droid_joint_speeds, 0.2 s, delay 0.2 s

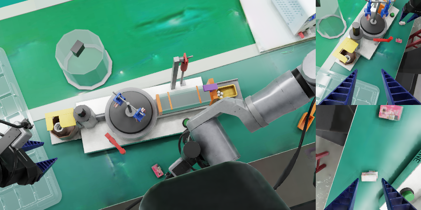R joints -77 -48 101 -123 -55 65 -102, 223 -122 29, -1 5 -100, 90 43 1, 50. L joints -28 101 -45 -115 131 40 149, 311 244 192, 17 -62 -77, -88 -45 17, 52. Camera 138 21 1119, 22 -7 -97, -29 -96 0

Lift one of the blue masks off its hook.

[0.03, 0.00, -0.02, 0.02, 0.00, 0.00, -0.05, 0.93, 0.00, 0.00, 0.00, 0.00, 0.00, 0.00, 0.00, 0.49]
